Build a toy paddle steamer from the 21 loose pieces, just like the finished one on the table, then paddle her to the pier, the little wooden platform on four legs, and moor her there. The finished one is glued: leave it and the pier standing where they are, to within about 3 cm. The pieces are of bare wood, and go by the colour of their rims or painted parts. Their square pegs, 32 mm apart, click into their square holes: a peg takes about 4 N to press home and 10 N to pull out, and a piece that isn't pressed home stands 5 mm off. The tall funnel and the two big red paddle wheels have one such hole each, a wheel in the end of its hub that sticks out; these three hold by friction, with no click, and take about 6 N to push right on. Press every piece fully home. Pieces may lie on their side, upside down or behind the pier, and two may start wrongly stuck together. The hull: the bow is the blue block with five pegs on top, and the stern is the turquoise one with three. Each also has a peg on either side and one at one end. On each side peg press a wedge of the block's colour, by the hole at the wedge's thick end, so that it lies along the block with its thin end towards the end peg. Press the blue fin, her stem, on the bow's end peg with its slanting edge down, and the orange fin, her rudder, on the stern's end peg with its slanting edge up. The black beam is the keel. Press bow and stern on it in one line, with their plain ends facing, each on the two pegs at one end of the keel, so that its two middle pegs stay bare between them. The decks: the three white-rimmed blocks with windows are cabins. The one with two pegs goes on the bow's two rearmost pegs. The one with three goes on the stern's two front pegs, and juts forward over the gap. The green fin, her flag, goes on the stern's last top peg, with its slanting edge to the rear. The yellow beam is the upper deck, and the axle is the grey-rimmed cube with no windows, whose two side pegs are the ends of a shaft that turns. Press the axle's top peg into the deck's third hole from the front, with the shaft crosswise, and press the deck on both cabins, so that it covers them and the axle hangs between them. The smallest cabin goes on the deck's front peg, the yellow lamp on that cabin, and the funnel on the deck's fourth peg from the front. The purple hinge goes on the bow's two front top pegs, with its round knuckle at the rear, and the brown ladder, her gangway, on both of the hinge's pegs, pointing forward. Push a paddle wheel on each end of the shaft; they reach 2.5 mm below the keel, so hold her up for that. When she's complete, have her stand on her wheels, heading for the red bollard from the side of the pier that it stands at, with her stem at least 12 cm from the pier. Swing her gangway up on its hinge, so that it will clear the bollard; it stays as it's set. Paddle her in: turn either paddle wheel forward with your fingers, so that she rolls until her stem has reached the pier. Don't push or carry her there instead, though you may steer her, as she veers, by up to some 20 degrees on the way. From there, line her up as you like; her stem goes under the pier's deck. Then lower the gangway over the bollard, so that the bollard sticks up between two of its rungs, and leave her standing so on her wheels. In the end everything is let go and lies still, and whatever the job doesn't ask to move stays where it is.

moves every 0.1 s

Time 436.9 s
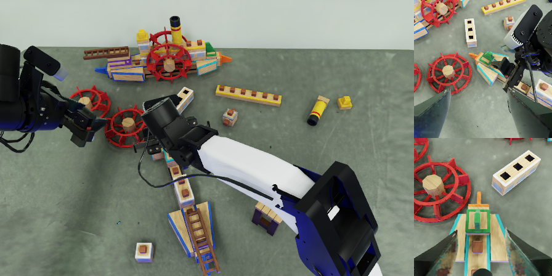C553 R482656366477569568594500533045 L453615345543572555579500439057

R530485493496490500500 L510510533500497499500
R535489497496488500500 L512511532500497499500
R532489496496487500500 L512511532501497499500
R530488494497486501500 L512513532
R530489493497485501500 L513514531500497500500
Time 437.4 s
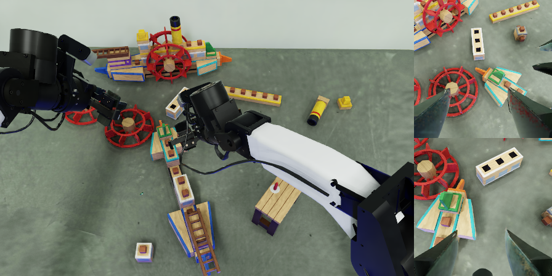C553 R499649363464573558587503550045 L460622362541572556581500441057

R530490491498485502500 L514515530500497500500
R530490489498485503500 L514517529
R529488486500485504500 L514518529500497499500
R528487485501485505500 L514519528500497499500
R526486484502484505500 L515520527501497499500
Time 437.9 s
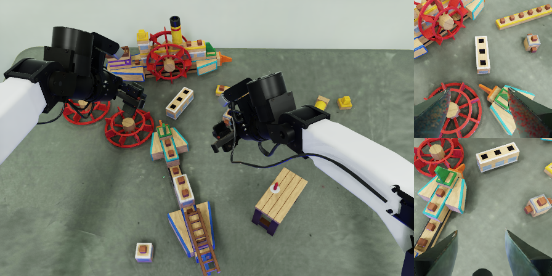C553 R515644358450572548574508566045 L466631375539572557583500444057

R526486483503484506500 L516521526501497499500
R525485480504485507500 L517522525
R524485478505485507500 L516522525500497499500
R520484478506486507500 L515522523
R518485478506487507500 L515522520
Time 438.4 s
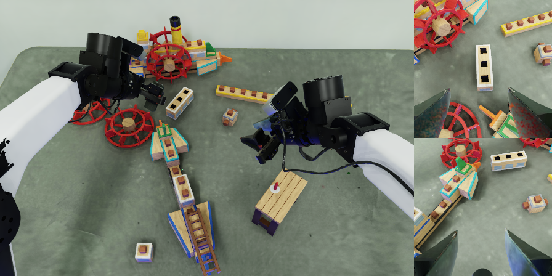C553 R527637350435563542559508580045 L474642386538571559584500446057

R515486479506488507500 L514521517500498500500
R514487480506489507500 L512520515
R511488481506491506500 L511518513500497499500
R509489482505492506500 L510516512
R507490484505493506500 L509514511
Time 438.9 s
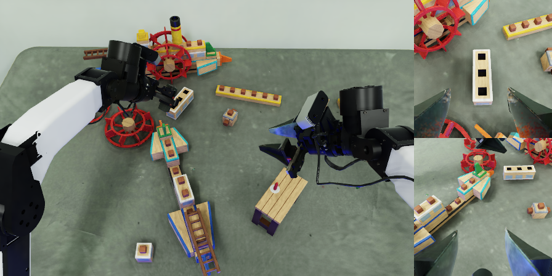C553 R534632342425554538548505587045 L479650393537571560585499447057

R506491486504494505500 L508513509
R503493491503495504500 L504509505
R502494491503496503500 L504509505
R503495490502496503500 L504509506
R502494492502497503500 L504509504
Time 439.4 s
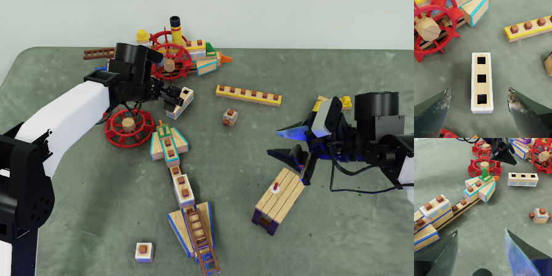C553 R537630339421549537544502590045 L481653395537571560585500448057

R502495492502497504500 L504509504
R502495491502497504500 L504508505
R501494493502497503500 L503508504
R501494493503497503500 L503509503
R502495492503497503500 L503508504
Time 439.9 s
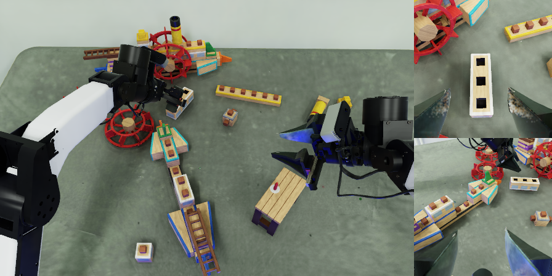C553 R538629337419546537542500591045 L482655397537571560585499448057

R501495493502497503500 L503507503
R499496496501498502500 L502505502
R498497497 L501503501
R498498497 L501504500
R498498497 L501505500
R498498497 L501505500
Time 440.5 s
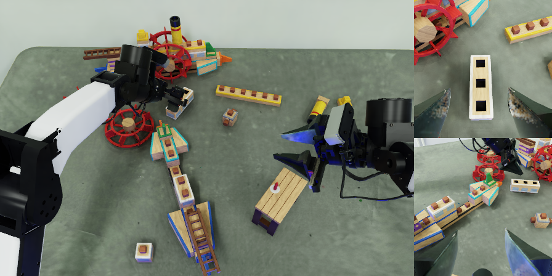C553 R539628336418544537541500591045 L483656397537571560585499448057

R498498497 L500504500
R499498498 L500502500
hold
hold
hold
L504509506
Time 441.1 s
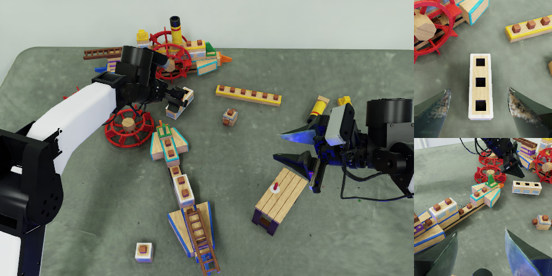C553 R538628336418544536540500592045 L483657398537571560586499448057

L508516512
L511521515
L511520515
L509516514
L507515513
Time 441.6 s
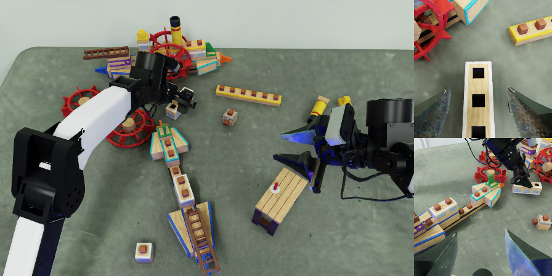C553 R538628335417544536540500592045 L488666405537571560585499448057

L506513511
L506513509
L504508504
L503507503
L503506505
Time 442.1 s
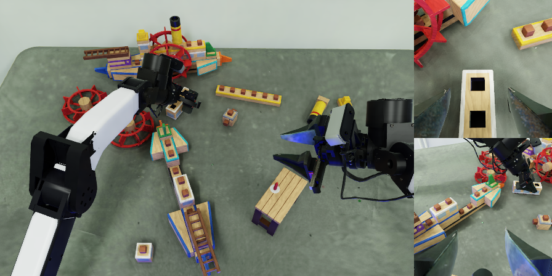C553 R538628335417544536540500592045 L490670409537571560585499448057

L502506504
L502507503
L502506504
L502506503
L502507502
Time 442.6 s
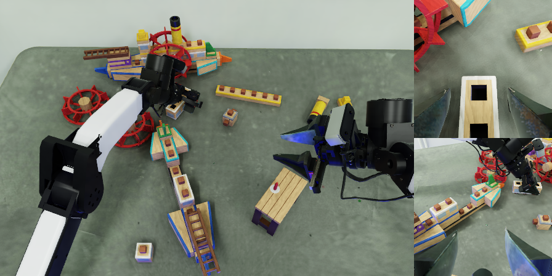C553 R538628335417544536540500592045 L491673411537571560586499448057

L502506502
L501504501
L500503500
hold
hold
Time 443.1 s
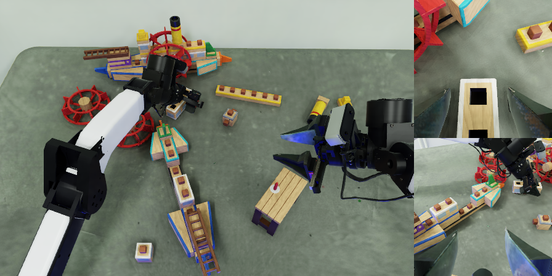C553 R538628335417544536540500592045 L492673412537571560585499448057

L500502499
L500502499
hold
hold
hold
hold
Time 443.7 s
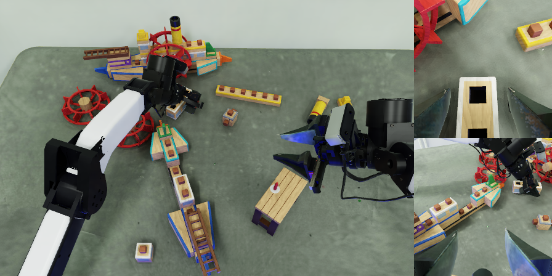C553 R538628335417544536540500592045 L492674411537571560585499448057

L500500500500500500460
L500500500500500500460
L500500500500500500460
L500500500500500500470
L500500500500500500470
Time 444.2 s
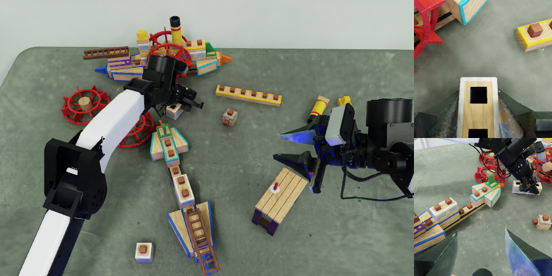C553 R538628335417544536540500592045 L492674412537571560586499448031

L500500500500500500470
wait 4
R501497505504499502512 L499487497
R502494510509499504512 L497473493
R503489514514498506506 L504463489498498494490
R504487515517498507500 L512456488498497487490
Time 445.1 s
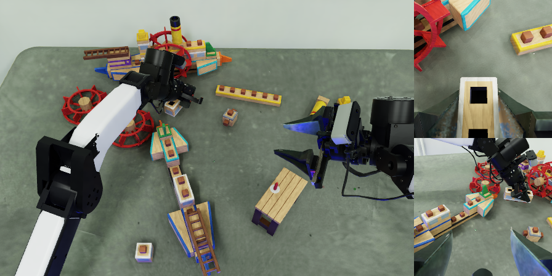C553 R539625339415535540539490592057 L492666409538571559586495450031

R503491510512498505500 L512472490498498489490
R503491507513497505500 L515480490496498487490
R505489506516497506500 L519482489493496483490
R507487504519496506500 L523478486491496480490
R507486501521495505500 L525474486492496479490
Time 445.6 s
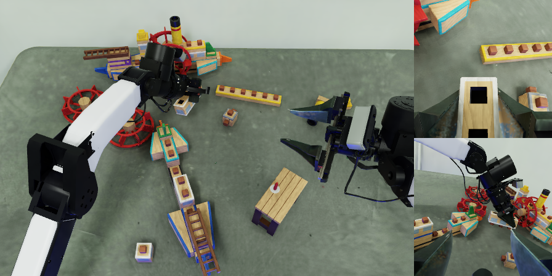C553 R542619342411516542536470589057 L500659403551568553585469458031

R507488497521494503500 L524476486491496479490
R507489494521494502500 L523477486490496479490
R505491491520494500500 L522478485489497480490
R504493488520493499500 L522477484488497481490
R500497490516494499500 L521477483488498481490
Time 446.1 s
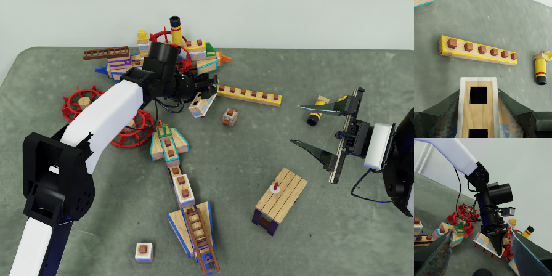C553 R544614338406502534527443577057 L510653395566560544574439472031

R497499492513496499500 L520477482487498481490
R493500497507499499500 L520478482486498482490
R491502500 L519478482486499482490
R492503503 L519478480486500483490
R493503505 L518478480485500484490
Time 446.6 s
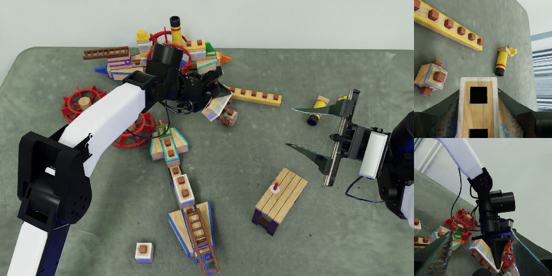C553 R541614337405501531523435572057 L518648387578552534558419491031

R496502504 L517477479484500484490
R499502504 L516477478484501485490
R500502503 L515477478483501485490
R500502503 L514478478483502486490
R500502503 L513477477483502487490
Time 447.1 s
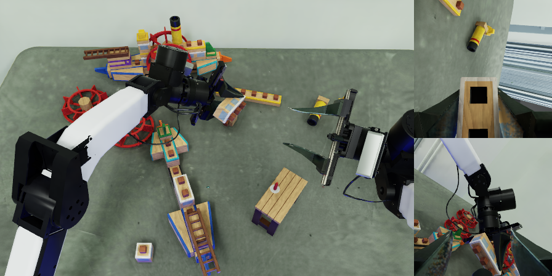C553 R540614337405501531523435572057 L525641377589541519538409519031

R500502503 L512478476482503488490
R500502502 L511477475482503488490
R500502501 L510478474481504489490
L509478474481504490490
L508478474482505491490
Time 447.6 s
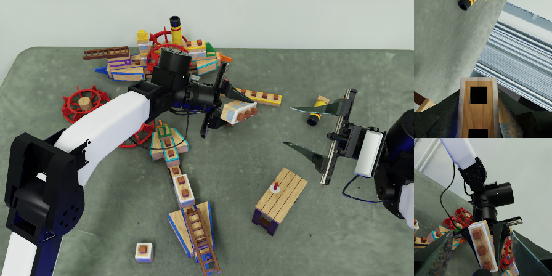C553 R540614338405501532524435572057 L530635365595531504526415547031

L506479476483505492490
L505481478484505493490
L504483480486505494490
L503484481488504495490
L501486487494503496490
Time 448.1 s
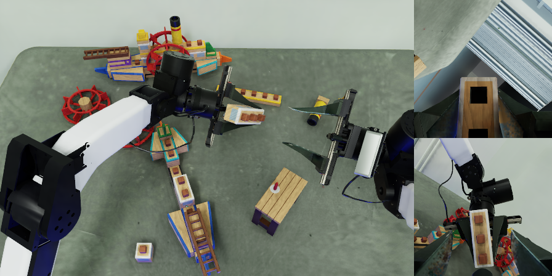C553 R540614338405501532524436573057 L533630357597523492523427565031

L501487490495503497490
L500488490495503497490
L500489490495503497490
L500488490496503497490
L500488490496503498490
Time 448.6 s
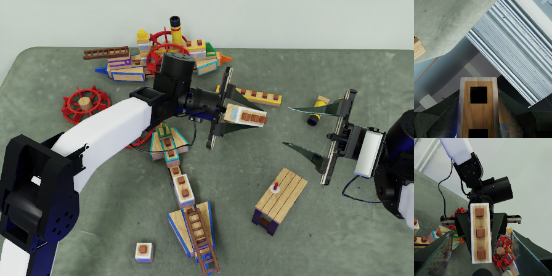C553 R540614338405501532524436573057 L533628354597520487523433571031

L500489491497503498490
L500490491497503498490
L500490490496503498490
L499491492498502498490
L499491495
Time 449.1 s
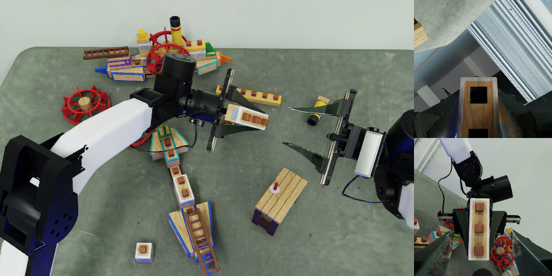C553 R540614338405501532524436573057 L533627351597518483524438575031

L499492497
L499492497
L499492497
L499492497
L499494498
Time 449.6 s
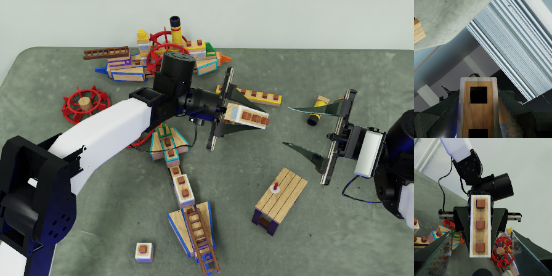C553 R540614338405501532524436573057 L533625350597517483524437574031

L499497499
hold
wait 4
R490500503
R480500507
R475500510499500501500
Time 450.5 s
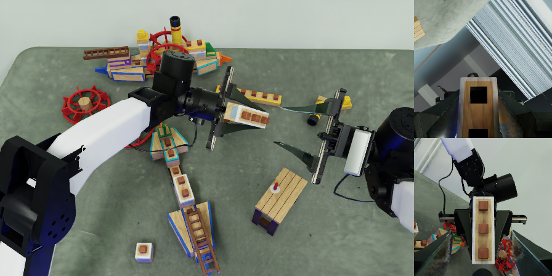C553 R535615339405501531524436573057 L533625350597517483524437573031

R476499511
R478498510
R479498509
R482499508
R485499507
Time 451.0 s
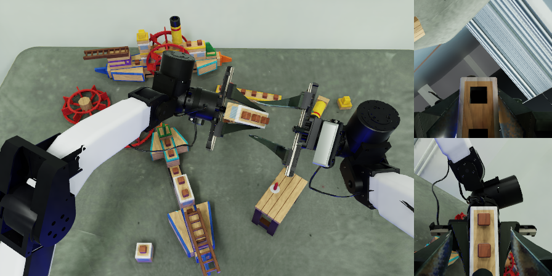C553 R526615342405500531524437574057 L533625350597517483524437574031

R492498505
R492498504
R492499504
R492499504
R494499504
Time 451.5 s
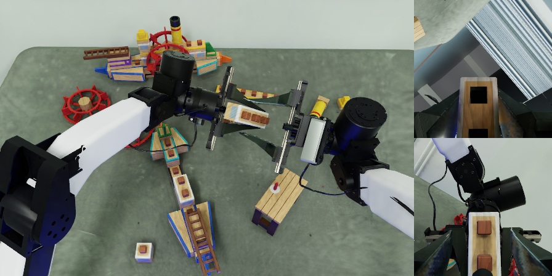C553 R521615344405500532524437573057 L533625350597517483524437574031

R494498504
R494498503
R494498503
R493499504
R496499503
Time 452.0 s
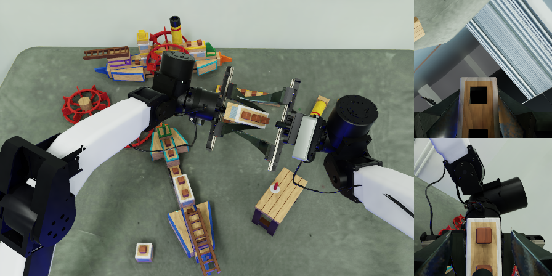C553 R518615345405500532524437573057 L533625350597517483524437574031

R499499502
R500498501
R500498501
R500498501
hold
hold
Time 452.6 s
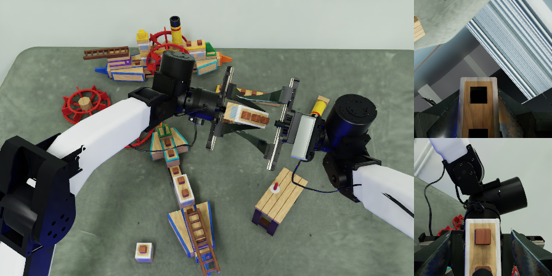C553 R518615345405500532524437573057 L533625350597517483524437574031

hold
hold
R500500500500500500460
R500500500500500500460
R500500500500500500460
R500500500500500500469
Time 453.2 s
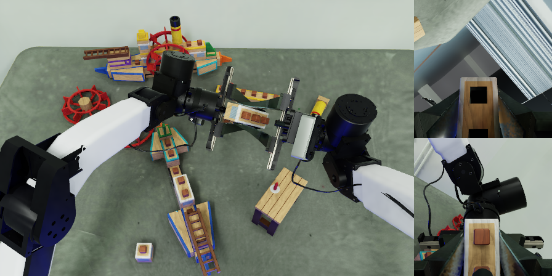C553 R518615346405500532525437573031 L533625350597517483524437574031

R500500500500500500469
R500500500500500500469
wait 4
L500500500500500500514
L500500500500500500514
L500500500500500500511
hold
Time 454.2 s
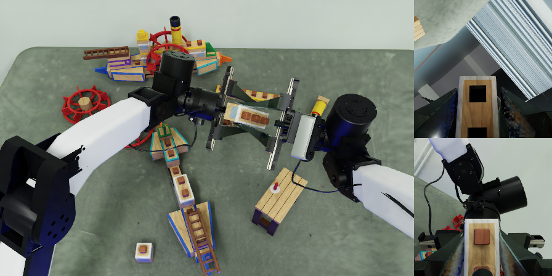C553 R518615346405501532525437573031 L533625350597517483524437573043

hold
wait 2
L492500502
L483498504
L473496505501500501500
L467494505503499501500
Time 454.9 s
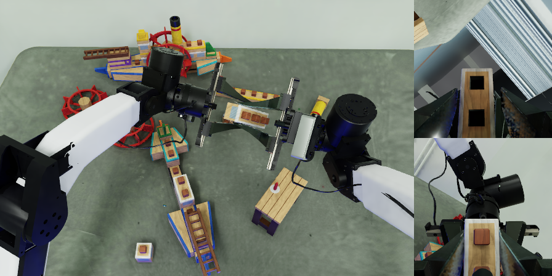C553 R518615346405500532525437573031 L526623352597517484524436573043

L466490502508497502500
L467487500512495502500
L468486497516494503500
L468488497518493504500
R496501508495501500490 L467490496520493505500
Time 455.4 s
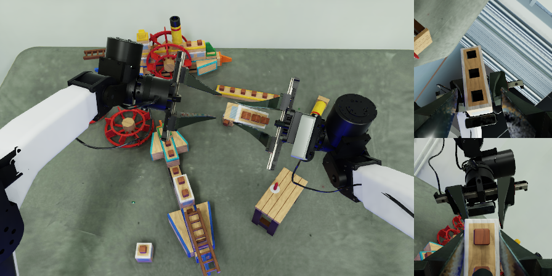C553 R518614346405500532525437573031 L509616352597522497520423560043

R491501515490503500490 L468491494520493506500
R486505523483506501490 L468494492520493508500
R483508527479507501490 L469495491521493508500
R482511529477508500490 L469497490520493509500
R481512527477508500490 L469498489520493510500
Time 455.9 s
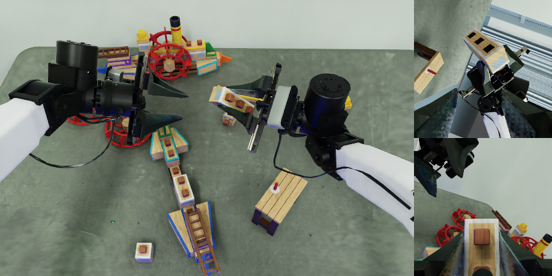C553 R510616357409509540533457584031 L494612347594531516524410536043

R481514525477509499490 L469500488520494511500
R480515523477509499490 L470501487520494511500
R481516521478510498490 L470504486519494512500
R481517519478510498490 L471505485519495513500
R481518516478510497490 L471507485519495514500
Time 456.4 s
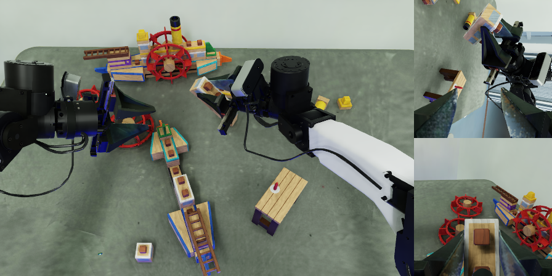C553 R501621368416525548545485588031 L479612339586538534537408511043

R481519514478510497490 L471508484518495514500
R481521511479511496490 L471510483517495515500
R482522509479512495490 L471512483517495516500
R483523506480512494490 L472514483516496516500
R484522504481512494490 L474514484515496516500
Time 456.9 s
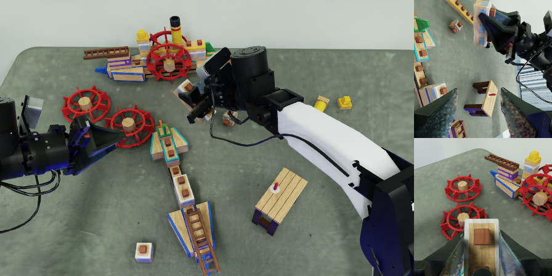C553 R492630373427546551560507580031 L466616330573545551556418491043

R485523501481513493490 L477514485513497515500
R486524499482513492490 L479513487511497514500
R488524495483514491490 L482513489509497512500
R489525493484515491490 L484512490508497511500
R491524490485515490490 L486511492507498510500
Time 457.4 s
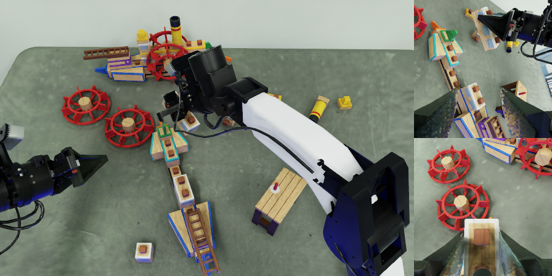C553 R485638372446568550577516562031 L458622324563548561570431482043

R493524487486515489490 L487509493506498509500
R496524484487516487490 L489509493505499508500
R498524483489516486490 L490508494505499508500
R501523482491515486490 L491507495504499507500
R503521483493513487490 L492507495503498506500
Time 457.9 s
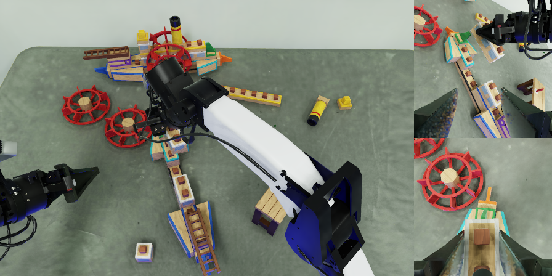C553 R482646365469582547590509543031 L454625321557550565577440479043

R504519487495511489490 L493506496503499505500
R504518491497509491490 L493506497503499505500
R504513495498506495490 L496503498502499504500
R502512499499503497490 L498501499
R500511503
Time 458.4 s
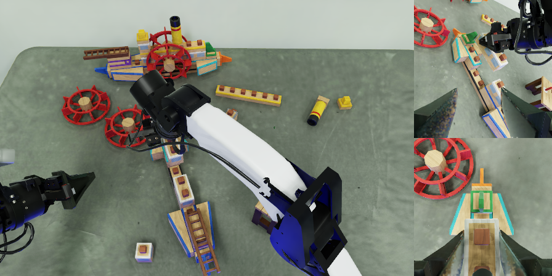C553 R482652361483587546595501532031 L452627320553551568580444478043

R500512503
R499511503
R499509503
R500510502
R501512502
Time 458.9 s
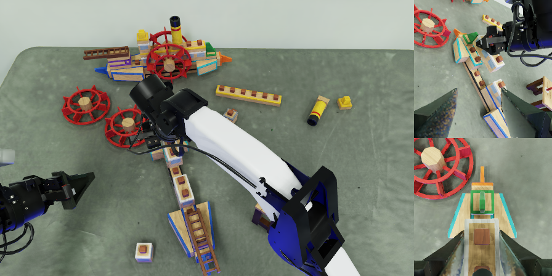C553 R481655361484587546595501532031 L451627320553551568581445478043

R500512503
R500509502
R501506502
R502505501
R501504501
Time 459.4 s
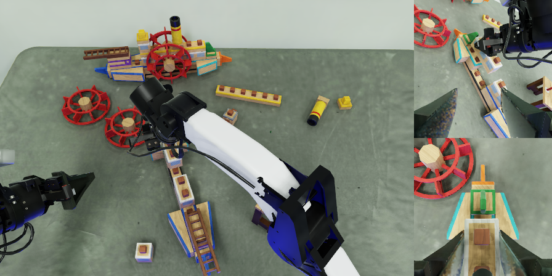C553 R481657362484587546595501532031 L451627320553551568581445478043

R501504502
R501503502
R501502501
R501501501
hold
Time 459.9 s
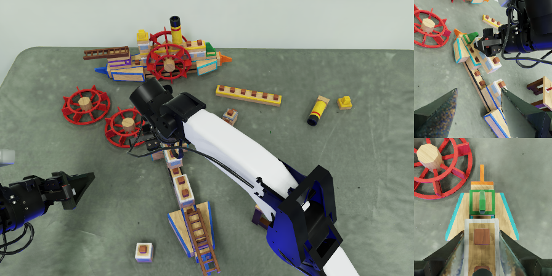C553 R481658362484587546595500532031 L451627320553551568581445478043

hold
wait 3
R499502502501500500490
R498503505502500501490
R498503505503500501490
R499503503
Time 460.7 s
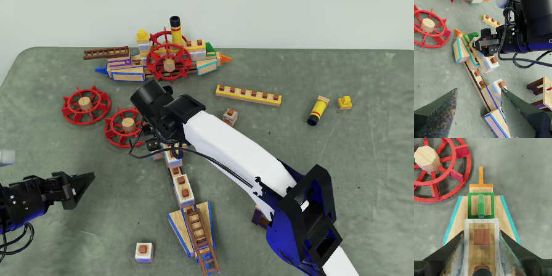C553 R481659363485587547595500531031 L451627320553551568581445478043

hold
R498496501
R499496501
R499497500
R499497500
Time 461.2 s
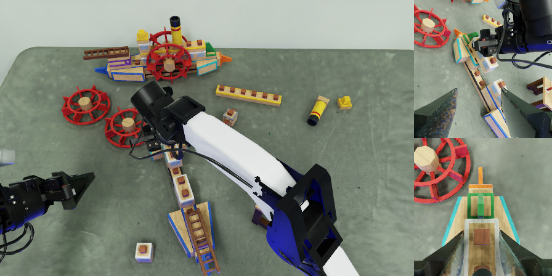C553 R481659363484586548595500531031 L451627320553551568581445478043

R499498500
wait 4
R499501500
R499503500
R499505500
R499507499
